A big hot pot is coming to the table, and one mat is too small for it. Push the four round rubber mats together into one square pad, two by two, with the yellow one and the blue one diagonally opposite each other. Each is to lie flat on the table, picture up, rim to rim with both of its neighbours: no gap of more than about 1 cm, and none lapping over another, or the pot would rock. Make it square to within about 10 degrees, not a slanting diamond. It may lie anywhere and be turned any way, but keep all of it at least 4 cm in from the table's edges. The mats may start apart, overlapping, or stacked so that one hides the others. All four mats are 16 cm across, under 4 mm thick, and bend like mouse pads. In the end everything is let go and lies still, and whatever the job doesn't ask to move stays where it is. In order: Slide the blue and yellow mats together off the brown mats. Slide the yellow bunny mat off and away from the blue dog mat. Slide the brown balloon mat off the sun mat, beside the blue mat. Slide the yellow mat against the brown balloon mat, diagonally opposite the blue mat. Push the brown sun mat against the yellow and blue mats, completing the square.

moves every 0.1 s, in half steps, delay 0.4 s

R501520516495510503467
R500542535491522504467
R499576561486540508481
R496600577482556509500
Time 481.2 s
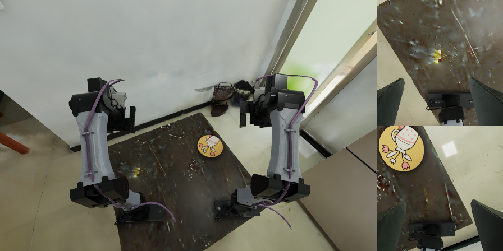C552 R573627350499586552600501501087 L432630344496589545600502505087

R491612580482568509500
R491616580482574507500
R488614575487578502500
R486614575492580499500
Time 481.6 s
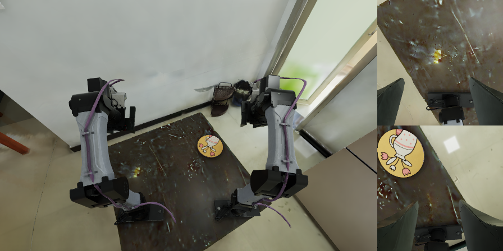C552 R572633355501587549600503494055 L432630344496589545600502505087

R483614570497582495500
R483616568500582492500
R482620564505584487500
R483624560507584483500
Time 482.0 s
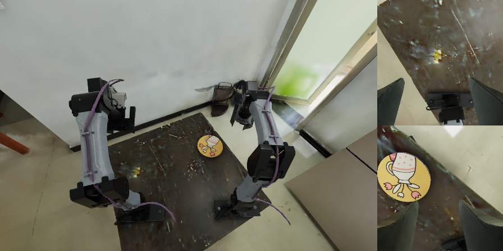C552 R570656370512593535591503459055 L432630344496589545600502505087

R485614548512578482500
R490600541516570481500
R496568511512550488500
R498546489509532498500
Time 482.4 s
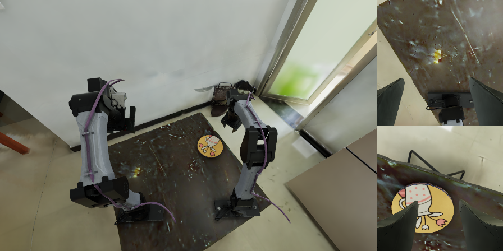C552 R565676380527593524570499429055 L432630344496589545600502505087

R501530476504518503500
R497520475503510507500
R495504483504506509500
R492492488506504509500
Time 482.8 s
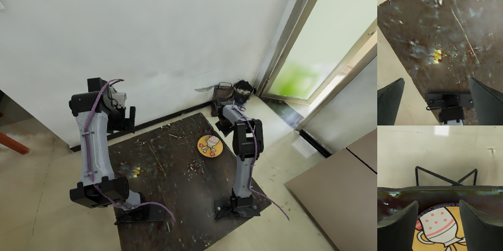C552 R561693384538591516546496411055 L432630344496589545600502505087

R494478501511502506500
R496472509511502504500
R497470514512502502500
R499472514512502500500
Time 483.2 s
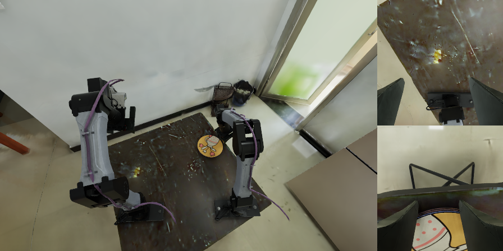C552 R561701378537593510542493410055 L432630344496589545600502505087

R499472514512502500500
R499472514512502500500
R500476510508502500500
R501486506
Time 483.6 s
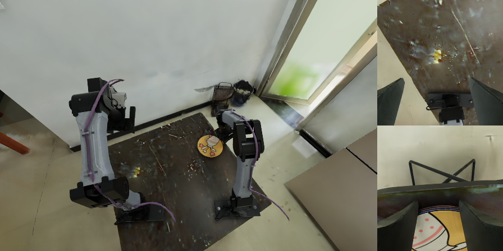C552 R560702377535593510542494410055 L432630344496589545600502505087

R501494504
R502496502
R504496503
R504496503
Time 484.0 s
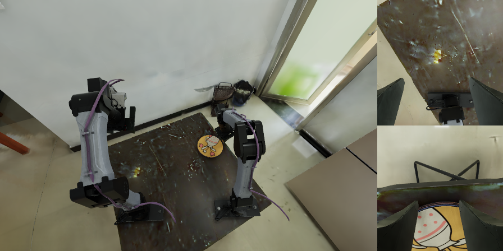C552 R560699378534593514542498409055 L432630344496589545600502505087

R502496502
R502496502
R502496502
R502496502
R499498504
R499498504
R499498504
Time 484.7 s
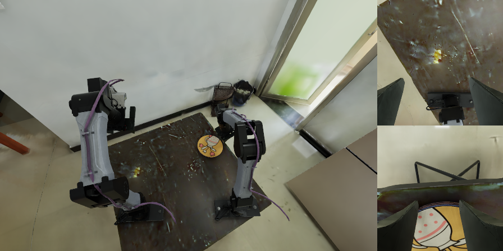C552 R560699378535593514541498409055 L432630344496589545600502505087

R502506502
R504516499
R505522495
R506528491
R507530483
R508532477494500501500
R508528479
R508524479494500501500
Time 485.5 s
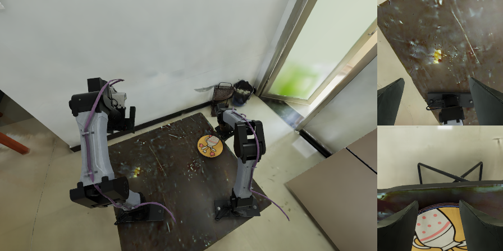C552 R560698380535592516541500409055 L432630343496589545600502505087

R507520483
R505520483
R505520483
R505520483
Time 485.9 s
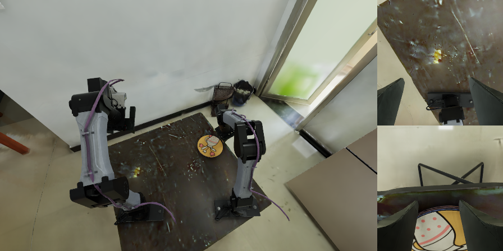C552 R560700379535592516541501409055 L432630343496589545600502505087

R505514487
R501508492
R499506496
R496504497
hold
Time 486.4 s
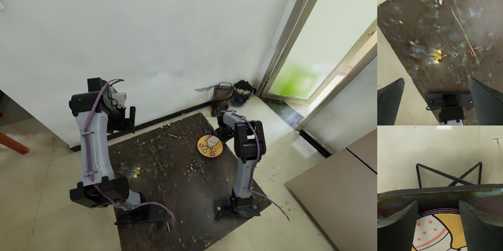C552 R561702378535593515541499409055 L432630343496589545600502505087

hold
R498502500
R498506498
R500506498
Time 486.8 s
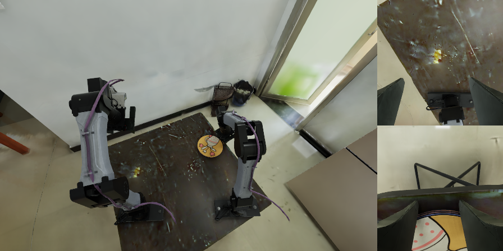C552 R561702377535593514541499409055 L432630343496589545600502505087

R500504498
hold
hold
R500504498
R501508496
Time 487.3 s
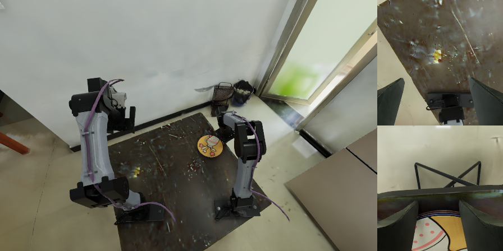C552 R561703377534593514541499409055 L432630343496589545600502505087

R501506496
R499506494
R501506494
R501506496
R501506496
R501506494
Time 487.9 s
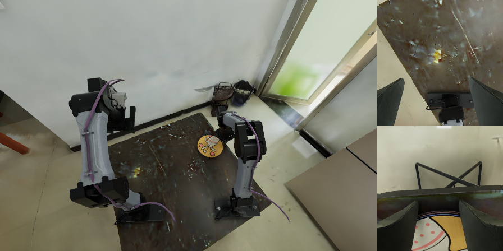C552 R561703377534593515541500409055 L432630343496589545600502505087

R501506496
R501506496
R501506496
R501506496
R501506496
R499506496
R501506496
R501494492
R500482490
R500476488
R500470490
R500472498
R499472504
R499472508506500499500
R499472508506500499500
R499472508506500499500
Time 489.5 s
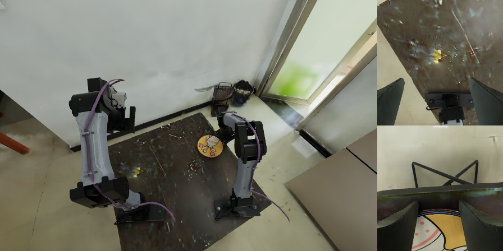C552 R561703375534593512541497409055 L432630343496589545600502505087

R499472508506500499500
R498474512508500500500
R500480512506500499500
R498488510
R499494508
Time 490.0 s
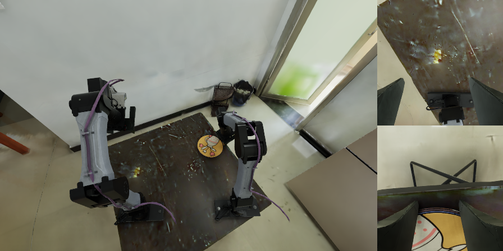C552 R561702374535593512541496409055 L432630343496589545600502505087

R500494510
R502494511
R500494510
R501496506
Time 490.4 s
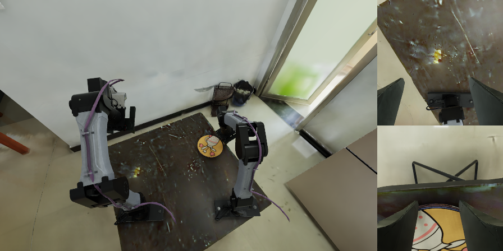C552 R561700374534593513541498409055 L432630343496589545600502505087

hold
hold
R500506498
R498510498
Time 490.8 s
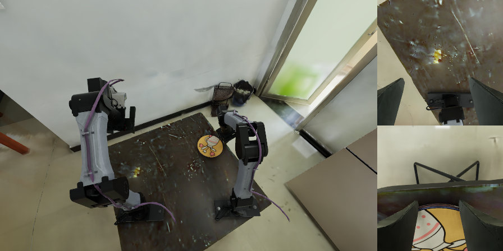C552 R561699376535593514541499409055 L432630343496589545600502505087

R499510494
R501512494
R501512494
R501512492
R501512492
R501512492
R500512492
R500512490
R502510490
R501506494
R501504496
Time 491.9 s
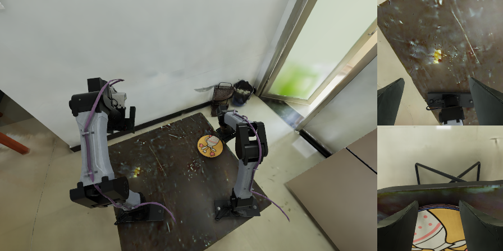C552 R561699376535593515541499409055 L432630343496589545600502505087

hold
R498502500
R498502500
hold
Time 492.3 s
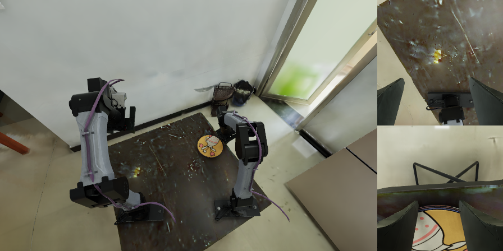C552 R562700375535593514541498409055 L432630343496589545600502505087

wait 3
R496502499
R492502500500498500500
R488502500
R484502499500496500500
R478502498500494500500
R476502498500492500500
R474500499500492500500
R470500496500492502500
R460500498500482502500
R455500500499474504500
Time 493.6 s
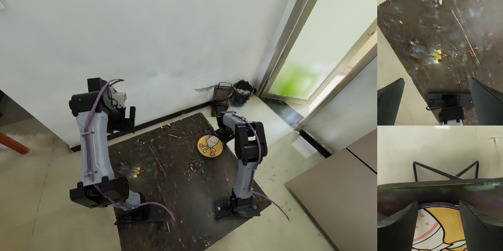C552 R560701375535593515543498410055 L432630343496589545600502505087

R442500497497458504504
R430500495497444504500
R421500485495442505512
R420500473493446505510
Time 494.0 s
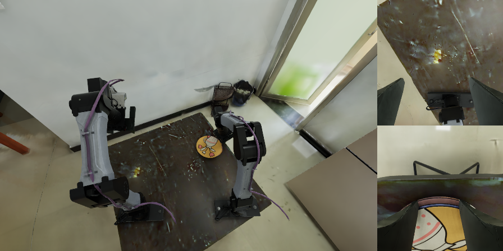C552 R557701375535592517547499412055 L432630343496589545600502505087

R430500458493462505514
R439500448493478507509
R446500441495488507514
R450500440495496507510
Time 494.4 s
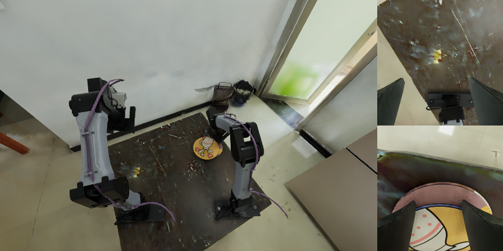C552 R548701376532591526565499424064 L432630343496589545600502505087

R455500439497502506507
R458500441497504506500
R462500442495502505500
R463500446495496505500
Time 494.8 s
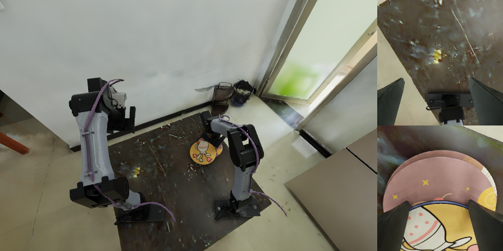C552 R541701371529592528573498432078 L432630343496589545600502505087

R465498449495492505500
R465498449495490503500
R470498456495490503500
R476498463495492503500
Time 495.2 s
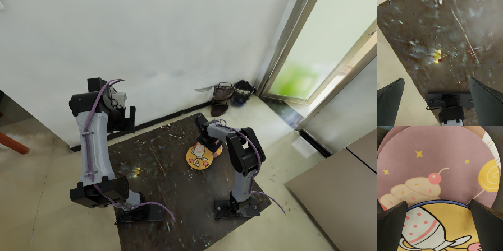C552 R535701362528592529573499432085 L432630343496589545600502505087

R483498470495494503500
R487498473495494503500
R490498478495496503500
R491498482495496503500
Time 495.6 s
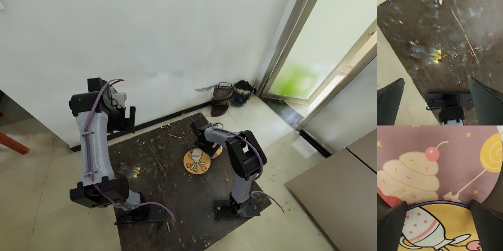C552 R531701356526592530576499435085 L432630343496589545600502505087

R492498486495496503500
R492498486495496503500
R492498486495496503500
R492498486495496503500
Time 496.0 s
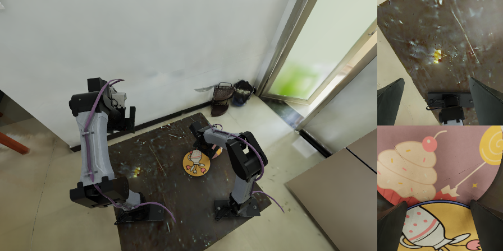C552 R530701354526592530577499436085 L432630343496589545600502505087

R492498488
R493498493
R497498495
hold
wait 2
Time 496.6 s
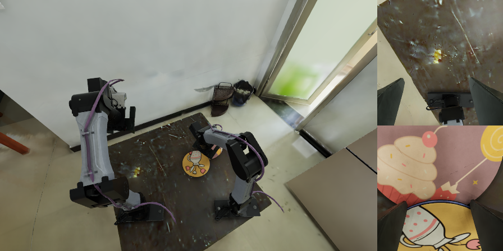C552 R529701353525592529577499437085 L432630343496589545600502505087

hold
R502502500
R502504498
R502506498
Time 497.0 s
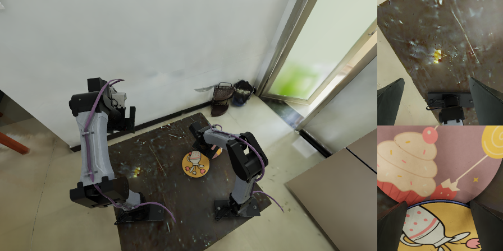C552 R528701353524593529578500437085 L432630343496589545600502505087

R502506498
R497510495500496498500
R491514492500492498500
R486512489500490498500
R483510491500492500500
R486508489
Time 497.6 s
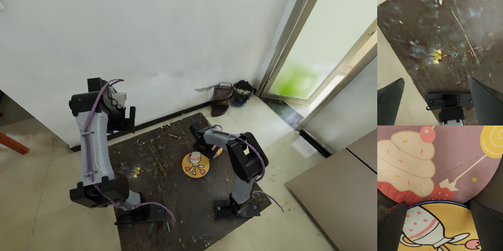C552 R529701352524593528578499437085 L432630343496589545600502505087

R485506491
R486506489502498500500
R484504487
R483504485504498501500
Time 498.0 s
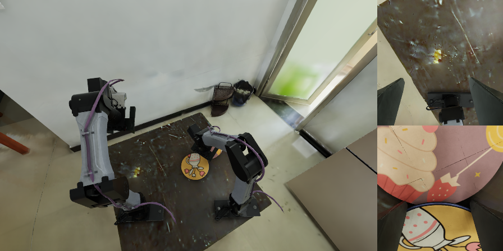C552 R527702350523593529580498440085 L432630343496589545600502505087

R479506482502496500500
R470506476502486502500
R462506475502478502500
R453506469502462502500
